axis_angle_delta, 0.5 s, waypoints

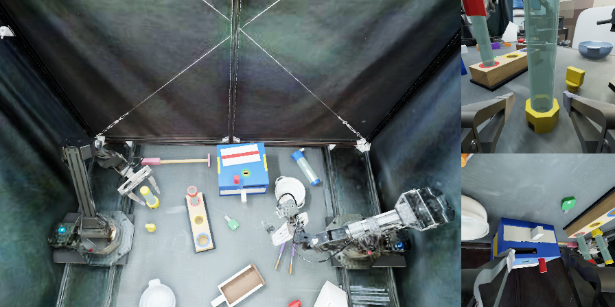R 55 -147 147, 54 51 -67, -57 81 15, 61. L 157 317 45, -70 -71 -11, -71 70 -2, 61. Camera -223 13 1228, 44 -1 -90, 1 -100 2

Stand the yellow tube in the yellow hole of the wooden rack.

right position: 0.0 0.0 0.0
left position: -0.8 -0.2 -0.2; rotation: 0.13 0.95 -0.28 1.6
